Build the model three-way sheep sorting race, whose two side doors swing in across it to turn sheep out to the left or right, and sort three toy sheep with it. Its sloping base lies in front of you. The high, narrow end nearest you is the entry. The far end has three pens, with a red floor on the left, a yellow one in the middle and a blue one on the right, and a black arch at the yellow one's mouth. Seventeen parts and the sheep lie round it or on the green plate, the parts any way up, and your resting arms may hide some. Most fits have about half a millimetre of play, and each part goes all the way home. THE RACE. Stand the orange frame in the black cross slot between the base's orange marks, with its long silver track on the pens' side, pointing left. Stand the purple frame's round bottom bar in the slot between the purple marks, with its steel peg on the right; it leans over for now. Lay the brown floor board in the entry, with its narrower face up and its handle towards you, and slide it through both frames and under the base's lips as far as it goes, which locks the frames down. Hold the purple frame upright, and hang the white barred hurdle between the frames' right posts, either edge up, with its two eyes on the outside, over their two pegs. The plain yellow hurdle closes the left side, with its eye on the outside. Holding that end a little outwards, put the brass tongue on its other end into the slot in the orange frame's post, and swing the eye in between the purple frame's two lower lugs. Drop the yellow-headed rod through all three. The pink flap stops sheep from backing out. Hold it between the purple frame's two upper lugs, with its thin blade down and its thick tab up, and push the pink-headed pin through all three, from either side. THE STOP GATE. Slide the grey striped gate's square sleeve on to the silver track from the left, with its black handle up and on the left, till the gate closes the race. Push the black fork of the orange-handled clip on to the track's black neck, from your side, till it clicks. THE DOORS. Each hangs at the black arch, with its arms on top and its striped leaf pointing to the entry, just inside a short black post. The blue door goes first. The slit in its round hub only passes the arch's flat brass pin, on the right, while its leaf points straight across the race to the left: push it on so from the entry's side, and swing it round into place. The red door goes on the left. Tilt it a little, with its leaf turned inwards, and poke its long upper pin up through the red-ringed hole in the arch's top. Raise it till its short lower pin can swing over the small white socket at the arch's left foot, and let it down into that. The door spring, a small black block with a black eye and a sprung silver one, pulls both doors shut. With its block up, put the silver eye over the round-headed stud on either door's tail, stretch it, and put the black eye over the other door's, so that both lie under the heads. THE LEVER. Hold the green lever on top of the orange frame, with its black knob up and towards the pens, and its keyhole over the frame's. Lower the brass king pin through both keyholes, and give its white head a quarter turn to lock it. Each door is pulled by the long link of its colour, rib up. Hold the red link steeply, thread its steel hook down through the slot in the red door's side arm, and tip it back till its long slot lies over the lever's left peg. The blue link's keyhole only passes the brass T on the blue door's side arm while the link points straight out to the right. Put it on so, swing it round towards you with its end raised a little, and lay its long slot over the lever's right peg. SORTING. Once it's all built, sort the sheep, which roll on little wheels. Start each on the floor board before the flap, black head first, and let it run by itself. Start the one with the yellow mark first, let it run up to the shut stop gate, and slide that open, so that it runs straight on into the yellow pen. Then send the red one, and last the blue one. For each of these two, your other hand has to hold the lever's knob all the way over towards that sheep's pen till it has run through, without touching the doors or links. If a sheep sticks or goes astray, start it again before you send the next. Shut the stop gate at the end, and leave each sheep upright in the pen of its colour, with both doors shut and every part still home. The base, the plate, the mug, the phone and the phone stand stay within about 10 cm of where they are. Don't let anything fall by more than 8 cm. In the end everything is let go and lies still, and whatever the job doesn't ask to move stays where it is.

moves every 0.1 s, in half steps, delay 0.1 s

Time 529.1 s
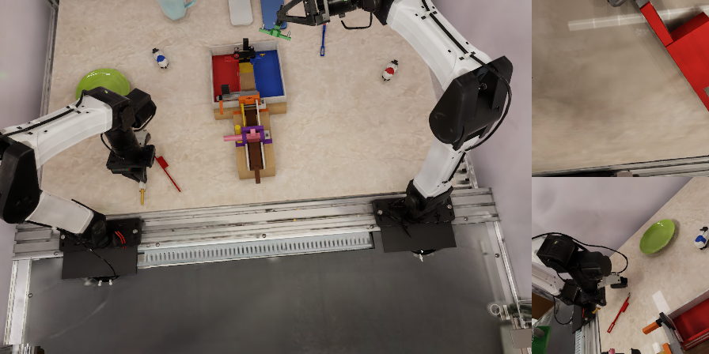C574 R505655381404527490511566574012 L422719313503593464600497499007

R434620514556478482490 L548462568537540474493
R437612513560476483490 L552470573540542473493
R442608508558476482490 L558470580544542471493
R443608500556476482490 L564466585548542470493
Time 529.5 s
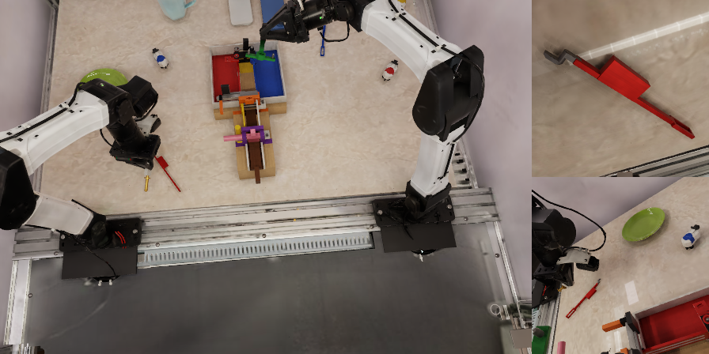C574 R495670381408536487503542591012 L428715321508597478597487479007

R448608496546478482490 L569460588550542471493
R454606496539480485490 L571456590552544471493
R460598497531482485490 L573454591554544471493
R465590500528486489490 L573454591554544471493
